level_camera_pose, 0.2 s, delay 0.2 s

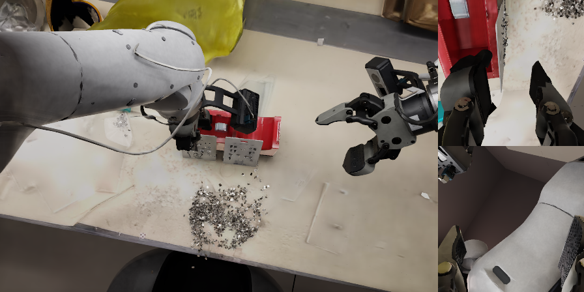R 173 646 116, -81 54 -23, 55 55 -63, 87. L -47 780 151, 10 98 -19, -10 -18 -98, 31. Camera 926, 0 99 17, 100 0 0
R543662279419554477555555437087 L488695288510598481490482402031

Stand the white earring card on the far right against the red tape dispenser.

L473686290510598481490482402031
